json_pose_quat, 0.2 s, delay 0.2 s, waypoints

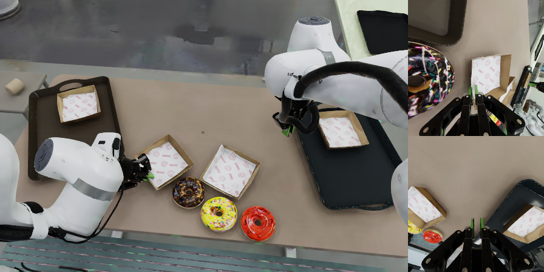R 512 -261 84, -12 -3 -99, 61 -79 -5, 19. L 344 146 22, 36 -43 -83, 53 -64 56, 7. Camera -72 -61 804, 60 6 -80, 10 -100 0
{"right": {"position": [0.512, -0.261, 0.084], "rotation": [0.003, -0.945, -0.322, 0.063], "gripper": 0.019}, "left": {"position": [0.344, 0.146, 0.022], "rotation": [0.275, 0.899, 0.326, 0.100], "gripper": 0.007}}

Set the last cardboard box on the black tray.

{"right": {"position": [0.482, -0.167, 0.083], "rotation": [0.188, -0.847, -0.481, 0.130]}, "left": {"position": [0.351, 0.152, 0.049], "rotation": [0.274, 0.900, 0.324, 0.100]}}
